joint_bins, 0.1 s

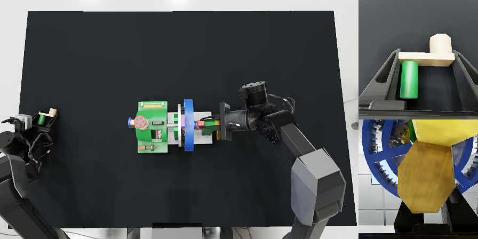R joints 20 110 -105 38 45 116, 412 -69 134, -1 85 -53, -100 -1 -1, 17. L joints 31 117 -45 -69 -42 6, 457 482 10, 86 -18 -48, -20 -98 0, 54. Camera 325 3 853, 14 0 -99, 0 -100 0

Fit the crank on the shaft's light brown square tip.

128 127 129 127 128 129 94 130 125 129 126 119 135 33
